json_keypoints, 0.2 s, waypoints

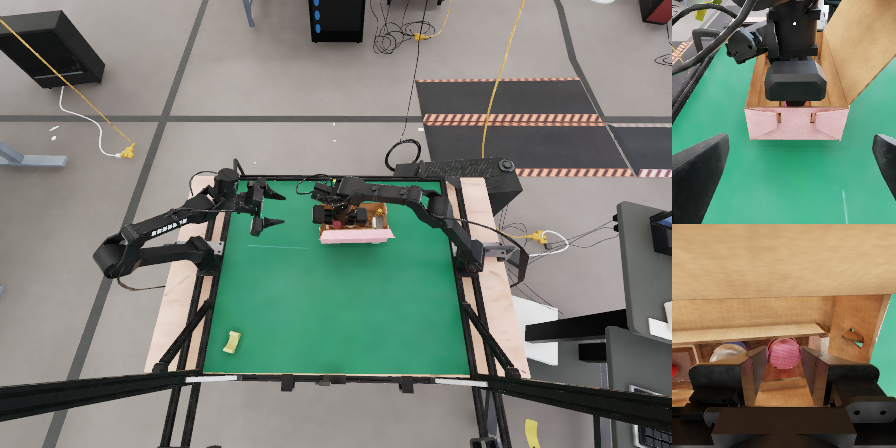R 134 1 65, -1 14 -99, -3 99 14, 33. L 131 181 185, 3 -92 -38, -100 -3 -1, 79. Camera -302 -5 1027, 41 1 -91, 1 -100 -1
{"right": {"points": [134.9, -16.1, 183.9, 134.6, -25.1, 61.4, 133.1, 27.3, 68.9]}, "left": {"points": [127.4, 292.1, 231.1, 81.2, 179.9, 184.9, 180.5, 182.7, 185.6]}}

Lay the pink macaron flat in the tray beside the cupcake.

{"right": {"points": [136.0, -15.6, 183.8, 135.6, -27.8, 60.9, 134.1, 30.2, 69.2]}, "left": {"points": [128.0, 292.3, 230.2, 80.8, 180.1, 184.5, 180.4, 182.3, 185.0]}}
